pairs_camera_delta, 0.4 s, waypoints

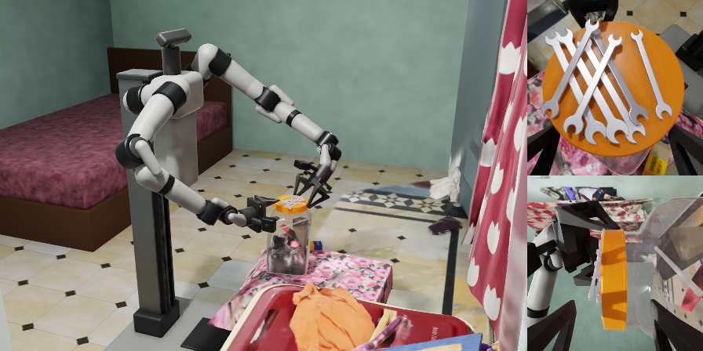R 39 109 1789, 82 -18 54, -1 95 32, 60. L 131 83 1853, -59 80 -3, -46 -30 84, 89. Camera 950, 0 -94 -34

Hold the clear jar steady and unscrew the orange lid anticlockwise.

R: position x=-4 y=+2 z=+5 rotation rx=+0.2 ry=-1.0 rz=+0.7 grip=+1 | L: position x=-3 y=-1 z=-1 rotation rx=-0.1 ry=-0.5 rz=-0.1 grip=-15
